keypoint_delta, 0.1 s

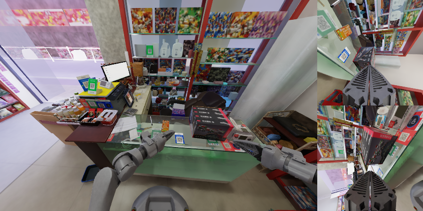R 468 486 305, -42 41 81, 19 91 -36, 0. L 98 488 374, 70 24 67, 18 -97 16, 0. Base. Camera 743, 0 58 81, 100 -1 0

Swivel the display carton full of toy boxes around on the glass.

R500500500 L500500500500500500500500500 B505492500
